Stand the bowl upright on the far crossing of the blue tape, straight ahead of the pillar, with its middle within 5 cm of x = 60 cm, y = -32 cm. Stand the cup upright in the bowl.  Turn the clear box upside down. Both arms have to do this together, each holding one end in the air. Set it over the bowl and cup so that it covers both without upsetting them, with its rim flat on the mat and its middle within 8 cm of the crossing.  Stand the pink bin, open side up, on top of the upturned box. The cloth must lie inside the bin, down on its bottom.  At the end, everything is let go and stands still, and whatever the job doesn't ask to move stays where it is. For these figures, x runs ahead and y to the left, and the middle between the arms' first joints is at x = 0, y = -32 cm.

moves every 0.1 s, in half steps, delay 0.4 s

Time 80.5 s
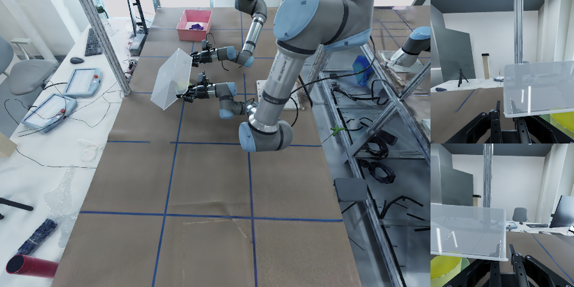C556 R443721567401517500499495600026 L440721490402518508509505600027

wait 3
R510506502501502498500 L511506500501498498500
R521512502497504497500 L520510499503496497500
R530516499495506496500 L531516497504494495500
R539520498493506495500 L538518496507492494500
R541522499493508495500 L542520497507492494500
R541520499493508495500 L540520497507492494500
R541522499493506495500 L540522497505494493500
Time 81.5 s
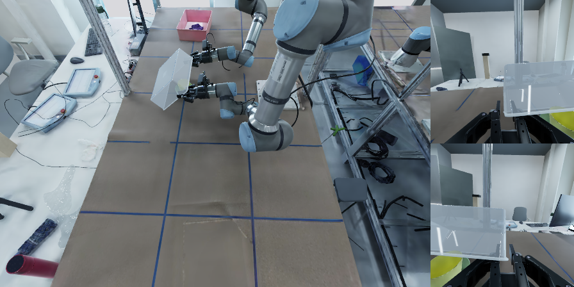C556 R444722567402518501500496600026 L441722490402518507508504600027

R539524498496504494500 L540524497502496494500
R539528498498502493500 L540526497500498494500
R539530498498500493500 L540528497500500494500
R540530497498500493500 L539530498501500492500
R540530497498500493500 L539530498501500492500
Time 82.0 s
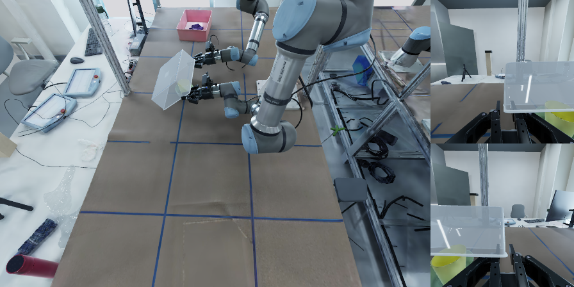C556 R450725567402521503503500600026 L448725489402521504504501600027

R533524498500500494500 L531524497500500494500
R531526497499500491500 L529526498499500491500
R529530498500500489500 L529530498499500491500
R531534497500500489500 L530532499498500488500
R531536497501500487500 L531536497499500487500
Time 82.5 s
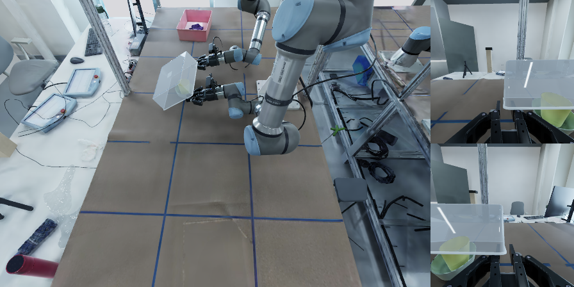C556 R456729567403525504504500600026 L453729489403525504504500600027

R533538498499500487500 L533538498499500487500
R533538498499500487500 L533538498499500487500
R527530498500500489500 L525530497500500489500
R524532499499500487500 L524530499501500487500
R524534499500500485500 L522532498500500485500
